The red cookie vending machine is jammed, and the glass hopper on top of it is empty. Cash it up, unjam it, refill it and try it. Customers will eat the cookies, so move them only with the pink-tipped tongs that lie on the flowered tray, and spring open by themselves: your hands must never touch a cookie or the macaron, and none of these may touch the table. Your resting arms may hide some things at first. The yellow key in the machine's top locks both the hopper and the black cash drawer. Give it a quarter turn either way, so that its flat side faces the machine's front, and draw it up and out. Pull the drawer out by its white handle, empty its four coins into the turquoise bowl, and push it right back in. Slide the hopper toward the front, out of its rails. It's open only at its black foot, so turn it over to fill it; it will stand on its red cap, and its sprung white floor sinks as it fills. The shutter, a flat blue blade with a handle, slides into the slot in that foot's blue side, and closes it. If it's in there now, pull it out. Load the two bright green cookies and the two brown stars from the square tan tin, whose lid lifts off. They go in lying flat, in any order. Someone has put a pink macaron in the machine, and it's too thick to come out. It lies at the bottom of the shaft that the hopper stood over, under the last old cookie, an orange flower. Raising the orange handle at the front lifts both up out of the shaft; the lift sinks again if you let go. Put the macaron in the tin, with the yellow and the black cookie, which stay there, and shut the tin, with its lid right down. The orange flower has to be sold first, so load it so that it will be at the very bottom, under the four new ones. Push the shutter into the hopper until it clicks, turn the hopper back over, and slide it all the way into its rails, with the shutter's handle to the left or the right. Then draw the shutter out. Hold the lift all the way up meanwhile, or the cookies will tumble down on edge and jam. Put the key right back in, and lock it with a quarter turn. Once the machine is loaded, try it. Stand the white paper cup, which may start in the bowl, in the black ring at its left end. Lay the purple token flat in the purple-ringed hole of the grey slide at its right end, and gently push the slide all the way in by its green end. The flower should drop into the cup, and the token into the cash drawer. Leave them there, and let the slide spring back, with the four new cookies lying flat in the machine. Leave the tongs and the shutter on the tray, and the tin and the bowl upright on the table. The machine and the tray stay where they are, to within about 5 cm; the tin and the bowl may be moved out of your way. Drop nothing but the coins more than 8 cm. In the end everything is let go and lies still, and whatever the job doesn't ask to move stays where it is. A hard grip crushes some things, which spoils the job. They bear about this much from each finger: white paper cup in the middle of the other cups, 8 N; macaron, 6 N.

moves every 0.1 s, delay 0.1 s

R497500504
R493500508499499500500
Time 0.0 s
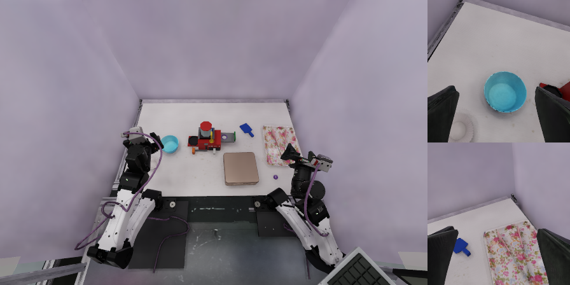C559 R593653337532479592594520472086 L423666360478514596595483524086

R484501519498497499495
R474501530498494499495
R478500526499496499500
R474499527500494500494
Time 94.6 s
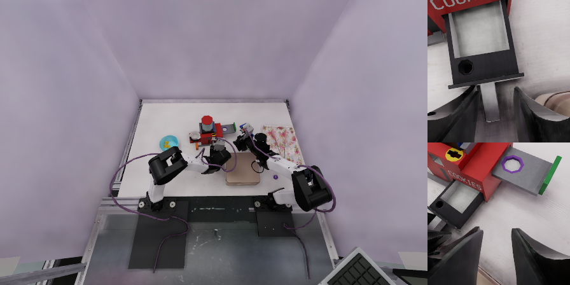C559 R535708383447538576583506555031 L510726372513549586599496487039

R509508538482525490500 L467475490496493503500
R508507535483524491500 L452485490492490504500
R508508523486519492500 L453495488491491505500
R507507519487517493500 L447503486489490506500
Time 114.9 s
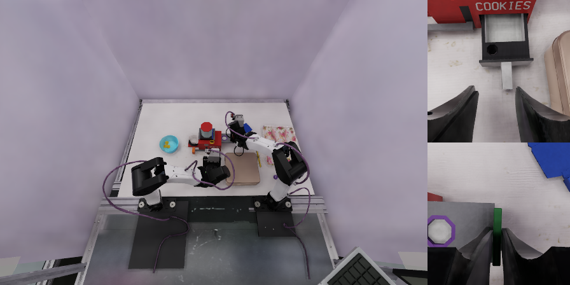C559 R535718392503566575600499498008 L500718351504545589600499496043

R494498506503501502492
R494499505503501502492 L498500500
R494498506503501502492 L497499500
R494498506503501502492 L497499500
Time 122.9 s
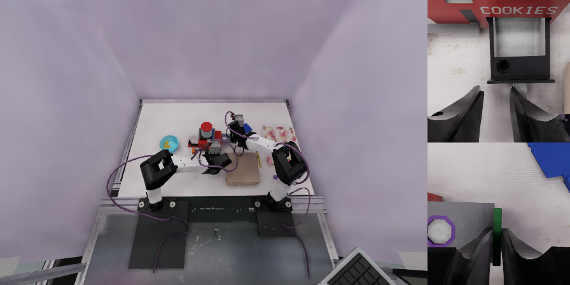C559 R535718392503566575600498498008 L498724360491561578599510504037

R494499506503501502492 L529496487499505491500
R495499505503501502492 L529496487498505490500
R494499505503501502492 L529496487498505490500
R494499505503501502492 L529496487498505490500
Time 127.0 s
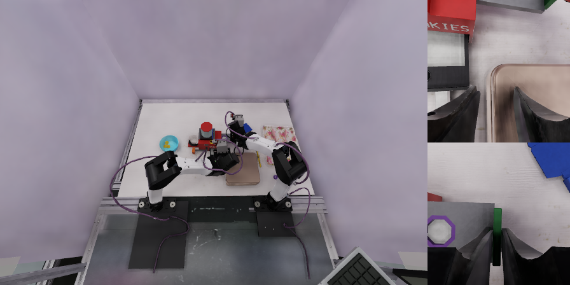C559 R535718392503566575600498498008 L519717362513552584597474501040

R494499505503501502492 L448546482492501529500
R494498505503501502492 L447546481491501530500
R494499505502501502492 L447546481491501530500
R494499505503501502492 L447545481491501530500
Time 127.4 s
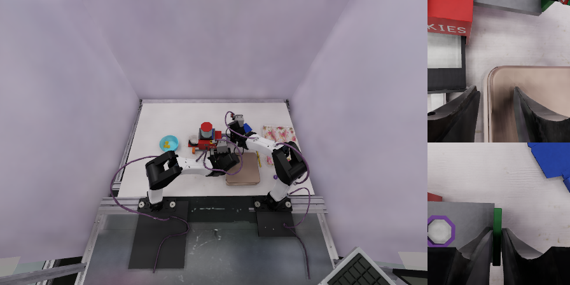C559 R535718392503566575600498498008 L519717362514551585596473501040

R494498506503501502492 L447546481491501531500
R494498505503501502492 L446546481491501531500
R494499505503501502492 L447545481491501530500
R495499506503501502492 L448544482490501530500
R494499505503501502492 L448544482489502530488
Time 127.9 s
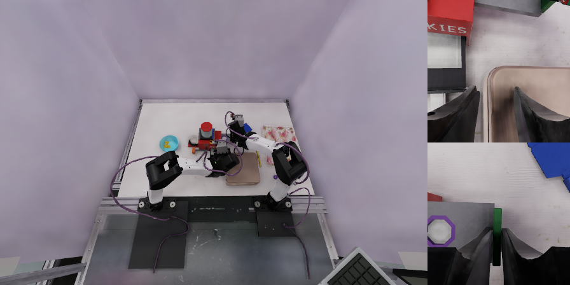C559 R535718392503566575600498498008 L519717362514550586596472501040

R494499505503501502492 L448544481489502530488
R494499505503501502492 L448544481489502531491
R494498506503501502492 L446545479488502532500
R495499505503501502492 L446545480488502532500
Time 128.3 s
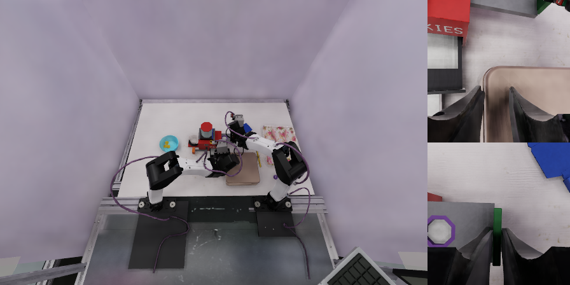C559 R535718392503566575600498497008 L520717362515549586596471500030

R495499505503501502492 L446545480488502532500
R494499505502501502492 L446545480488502532485
R494498506503501502492 L446545480488502532485
R494499505503501502492 L445545479488502533488
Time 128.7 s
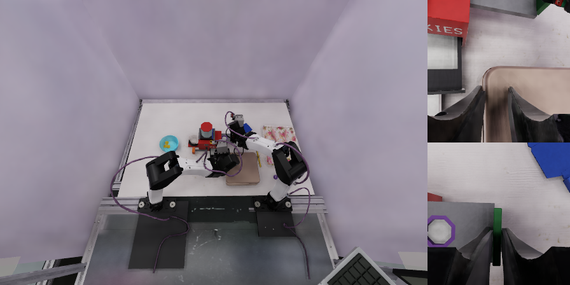C559 R535718392503566575600498497008 L520717363514548587596471501021

R494498506503501502492 L447545478487502532494
R494499505503501502492 L450543479487503531500
R494499505503501502492 L450543479487503531500
R495499505503501502492 L450543479487503531500
R494499505502501502492 L450543479487502531506
R494499505503501502492 L450543479487502531500
R494499505503501502492 L450543479487502531490
R495499505503501502492 L450543479487502531490
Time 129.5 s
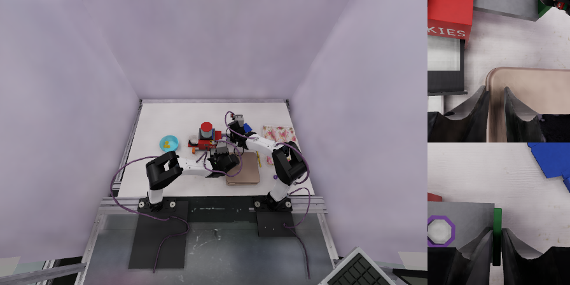C559 R535718392503566575600498497008 L519717363513547587596471501019

R495499505502501502492 L450543479487502531490
R494499506503501502492 L451544478486503530487
R494498505503501502492 L452545477486503530489
R494499505502501502492 L453545477486503530490
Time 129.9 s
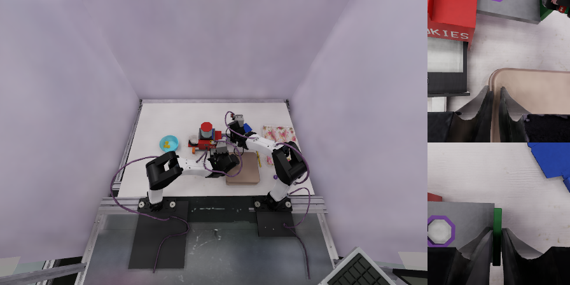C559 R535718392503566575600498497008 L518716363511546588596472502007

R494499505502501502492 L454545477485504529495
R494498505503501502492 L454545477485504529495
R495499505503501502492 L454545477485504529500
R494498506503501502492 L455545477485504529496
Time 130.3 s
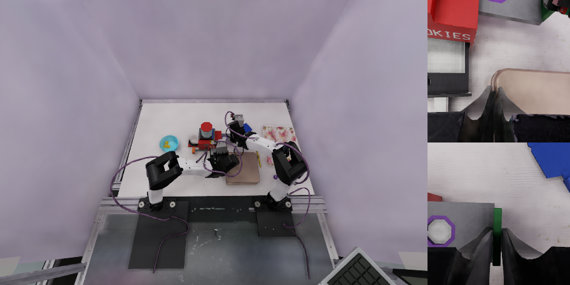C559 R535718392503566575600498497008 L518716363511546588596473502005

R494499505503501502492 L455545477485504529496
R494499505503501502492 L456546477484504528500
R495498505503501502492 L451549474482504531500
R494498506503501502492 L449548473481504532500
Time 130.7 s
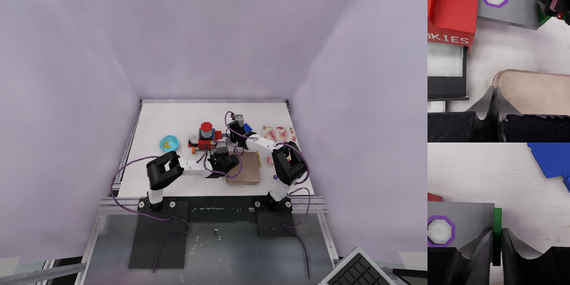C559 R535718392503566575600498497008 L519716364511543589596471502000

R494499505503501502492 L451547472481504531500
R494499505503501502492 L451547472481505531500
R494499505503501502492 L451547472481504531500
R494498506503501502492 L451547472481504531500
R495498505503501502492 L451547472481504531500
R495499505502501502492 L451547472481504531500
R494499505503501502492 L451547472481504531500
R494499505503501502492 L451547472481504531500
R494498505503501502492 L451547472481505531500
R494498506503501502492 L500500500500500500500
R495499505502501502492
R494498505503501502492
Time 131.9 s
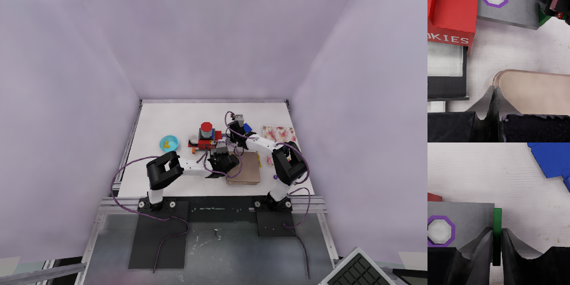C559 R535718392503566575600498497008 L519716364512542590595470502000

R494499505503501502492 L496503498498500503500
R494499505503501502492 L494503497497500505500
R494499505503501502492 L493503496497500505500
R494499506503501502492 L493503496497500505500
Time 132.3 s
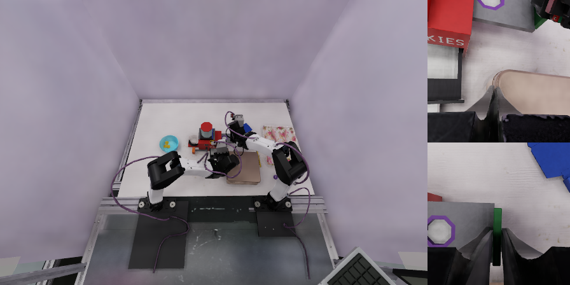C559 R535718392503566575600498497008 L520716365512542590595468502000

R495499505502501502492 L493498496497500505500
R494499505502501502492 L492492497497500505500
R494499505503501502492 L492486497498500504500
R494498505503501502492 L492480497498500504500
R495499506503501502492 L493474498
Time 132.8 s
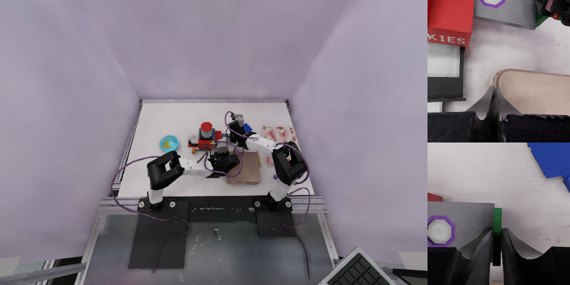C559 R535718392503566575600498497008 L519716364512545589596472501000

R494499505502501502492 L495469500
R494499505502501502492 L499460504502499498500
R494499505503501502492 L505447508505498493500
R494499505503501502492 L507440510507498490500
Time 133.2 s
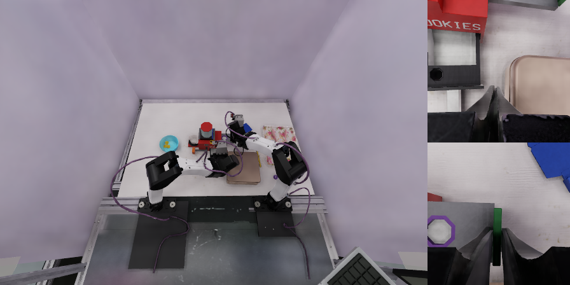C559 R535718392503566575600498497008 L516718361509552585598482501000

R494499505503501502492 L507438511508497490500
R494499506503501502492 L507443512508497490500
R495499505503501502492 L507448512508497491500
R494498506503501502492 L506455512508497491500
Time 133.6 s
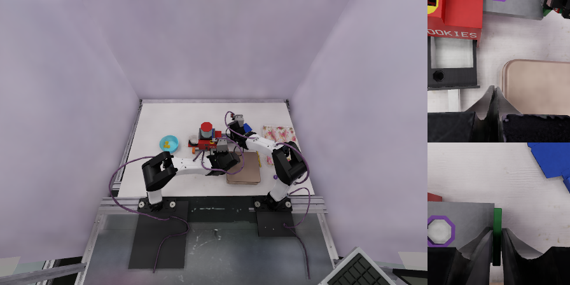C559 R535718392503566575600498497008 L517712361510552585598481500000

R494499505503501502492 L505458512508496491500
R494498506503501503492 L506458512508496490500
R494498506503501502492 L507458512508496490500
R494498506503501502492 L507458512508496489500
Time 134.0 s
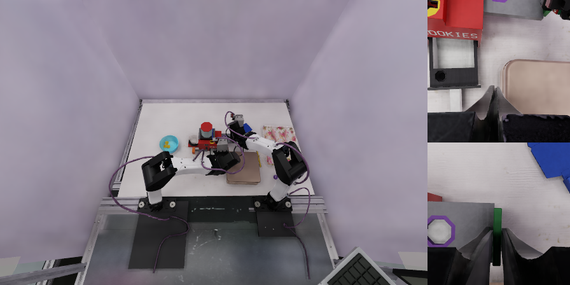C559 R535718392503566575600498497008 L516712361509552585598482500000

R494499505503501502492 L507458512508496489500
R494499505503501502492 L506461511508496490500
R494499505503501503492 L504471509507497492500
R495499505503501502492 L501485506505497496500
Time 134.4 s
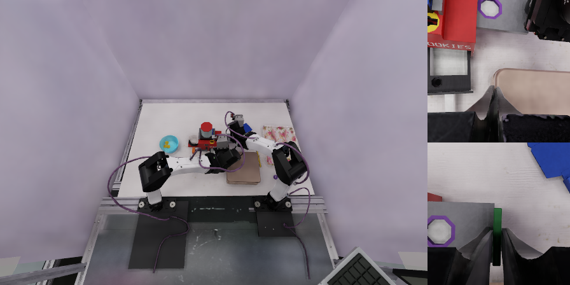C559 R535718392503566575600498497008 L518701363512547588596474501000

R494498505503501502492 L500499503
R494499505503501502492 L500504502
R494499506503501502492 L500505500
R494498505503501503492 L501506500
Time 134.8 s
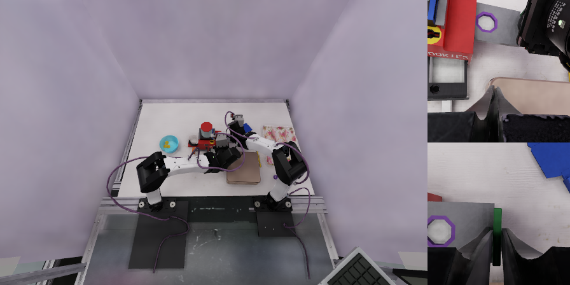C559 R535718392503566575600498497008 L518699364511544589596472502000

R494499505503501502492 L500507499
R494499505502501502492 L500507499
R495499505503501502492 L500507499
R494499505503501502492 L500507499
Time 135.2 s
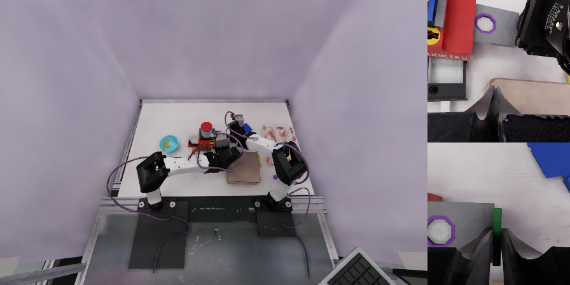C559 R535718392503566575600498497008 L518699364511544589596471502000

R494498506503501503492 L499507499
R494499505503501502492 L499505499
R495499505503501502492 L499503499
R494499505503501502492 L499502499
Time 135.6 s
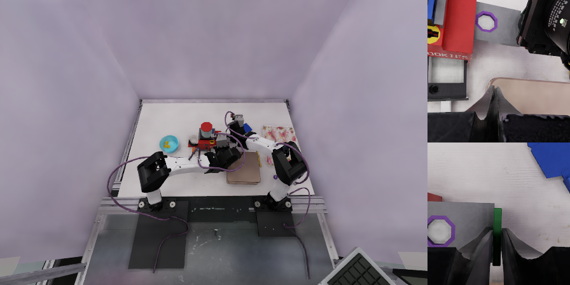C559 R535718392503566575600498497008 L518700364511544589596472502000

R494499505503501503492 L499502499
R494499505503501502492 L499502499
R494498505503501502492 L499502499
R494499505503501502492 L499502499
R494499505503501503492 L500502499
R494499505502501503492 L499502499
R495499505502501502492 L499502499
R494499505503501502492 L499502499
R494499505503501502492
R494499505502501503492
R495499505502501503492
R494498505503501502492 L496503497499501503514
R494498506503501503492 L491506494498502505508
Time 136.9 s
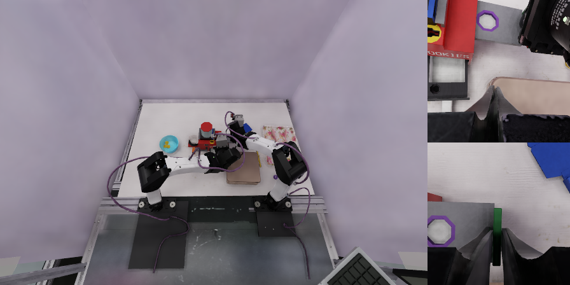C559 R535718392503566575600498497008 L518701364511544589596473502001

R494498506503501503492 L485511491497502509513
R494499505503501503492 L480513488496503512500
R494499505502501502492 L478512486496503513513
R494498506503501503492 L477510485496503513510
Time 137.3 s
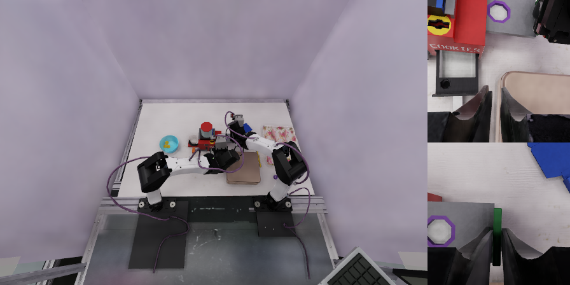C559 R535718392503566575600498497008 L514706362507548587598481502015

R494498506503501503492 L476508485496503513516
R494498505503501503492 L476506485496504512510
R494499505502501502492 L480505486497504510513
R494499505502501502492 L483506486497504509507
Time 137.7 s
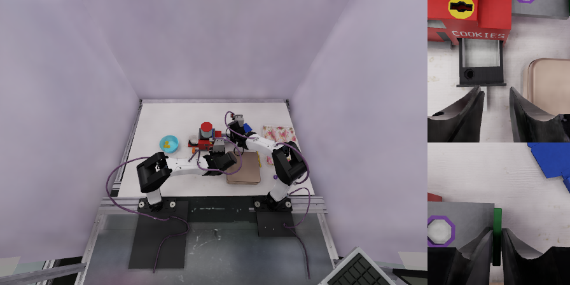C559 R535718392503566575600498497008 L507712359502553585600494501032

R495499505503501502492 L491507490498503506506
R494498506503501503492 L496508492499503504500
R494499505503501503492 L500505494500503502500
R494498505503501503492 L502506495
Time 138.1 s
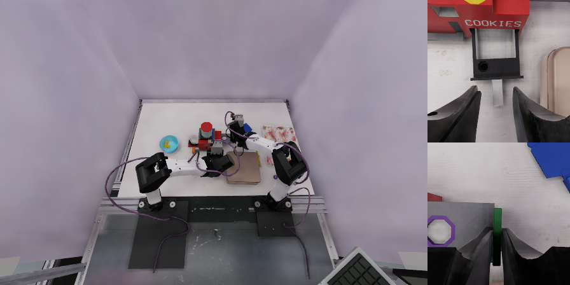C559 R535718392503566575600498497008 L504716358500554584600499501038

R494499505503501502492 L505506496
R494499505503501503492 L506507497
R495499505502501503492 L506509497
R494498505503501503492 L506507497
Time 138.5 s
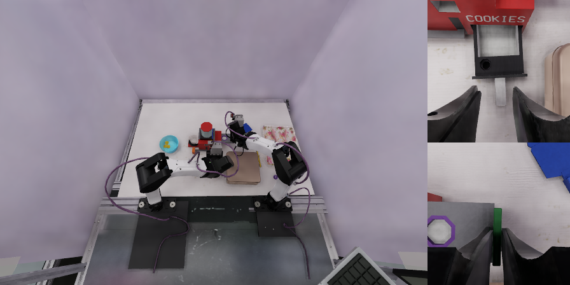C559 R535718392503566575600498497008 L503718358500554584600499501038

R494499505503501503492 L505507497
R494499505503501502492 L504507497500502501500
R494499505503501502492 L504506496
R494498505503501503492 L504505496
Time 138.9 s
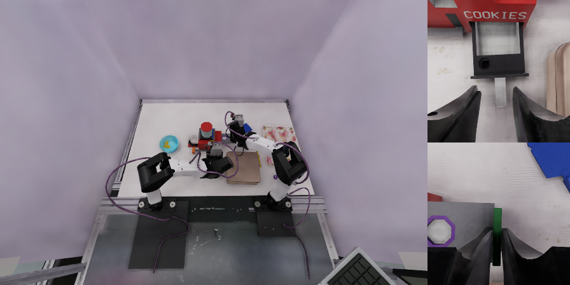C559 R535718392503566575600498497008 L503720358500554584600499500038

R495499505502501503492 L504502497
R494499505502501503492 L504500497
R494499505503501503492 L504500497
R494499505503501502492 L504500496
R494499505503501503492 L504500497
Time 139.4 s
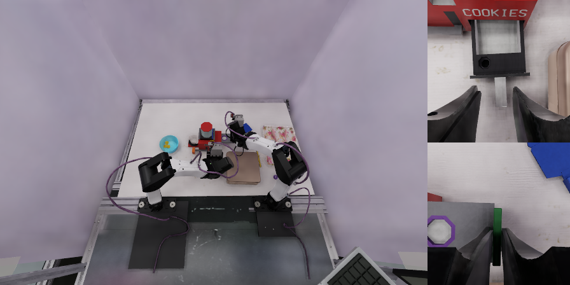C559 R535718392503566575600498497008 L504720358500554584600499500038

R494499505502501503492 L503501498
R495499505502501502492 L501501499
R494498505503501502492
R494499505503501503492
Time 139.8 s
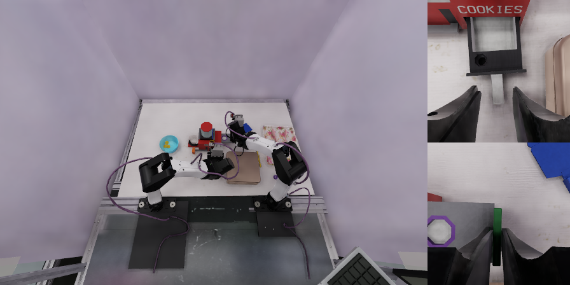C559 R535718392503566575600498497008 L505720357501554584600500499038

R494498506503501503492
R494499505502501503492
R494499505502501502492
R494498505503501503492 L501503501
R494498505503501503492 L502507502
R494498505503501503492 L502512503501500499500
R494499505502501503492 L501515503
R494499505503501503492 L500516503
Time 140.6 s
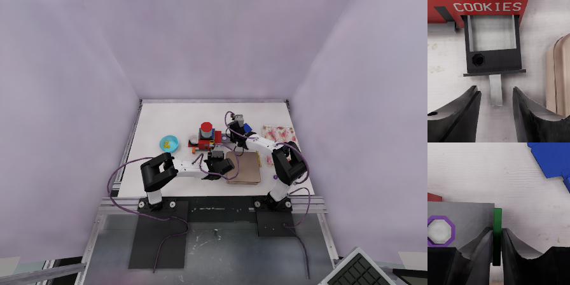C559 R535718392503566575600498497008 L505724357501554584600500498038

R494499505503501503492 L501514504
R494499505503501503492 L502510505
R494499505503501503492 L501508505
R494498505503501503492 L500506505500499499500
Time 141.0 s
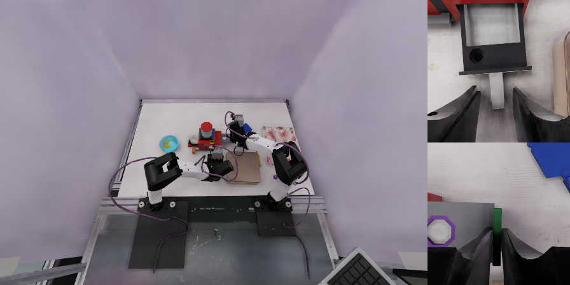C559 R535718392503566575600498497008 L505728357502554584600500498038

R494499505502501503492 L499504504
R494499505502501502492 L498503503
R494498506503501503492 L499501503500499500488
R494499505503501503492 L498500503500499500488
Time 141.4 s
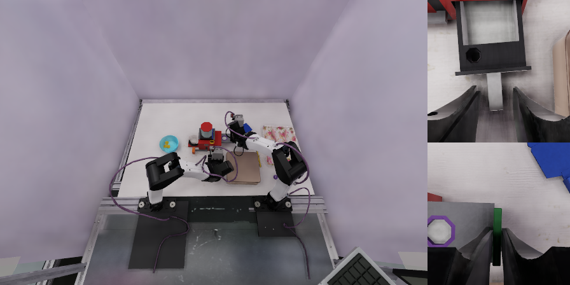C559 R535718392503566575600498497008 L505729357502554584600500498036

R494498505503501503492 L498501503500499500491
R494499505503501503492 L498500503
R494499505503501503492 L499500502
R494499505502501503492 L499500502
R494499505503501503492 L499500502500499500487
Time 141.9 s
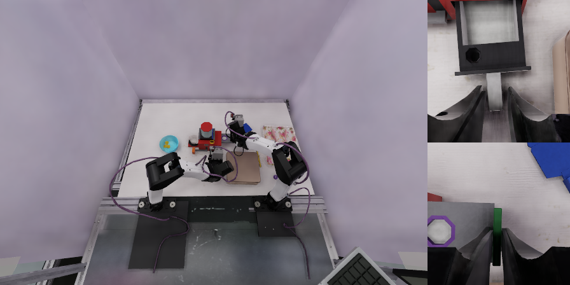C559 R535718392503566575600498497008 L505729357502554584600500498026

R494499505503501503492 L499500502500500500487
R494499505503501503492 L499500502500500500490
R494498505503501503492
R494498505503501503492
